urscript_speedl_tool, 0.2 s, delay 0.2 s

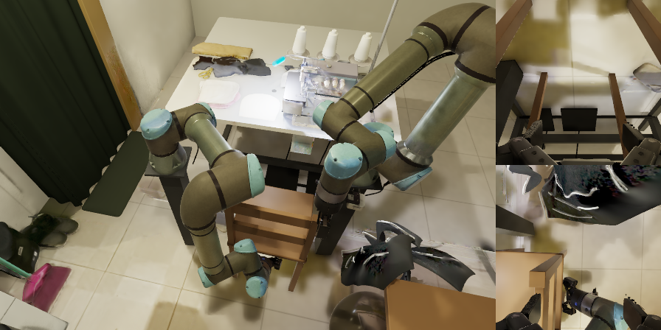R 218 818 432, 0 100 -1, -22 -1 -98, 87. L 81 1307 537, 16 71 68, -97 0 23, 88. Camera 959, 0 78 63, 100 0 0

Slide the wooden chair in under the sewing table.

speedl(in_tool([0.000, 0.000, 0.000, 0.00, 0.00, 0.00]), a=5) # right
rq_move(1) # right
speedl(in_tool([-0.006, -0.002, 0.006, 0.00, 0.00, 0.00]), a=5) # left
rq_move(0) # left
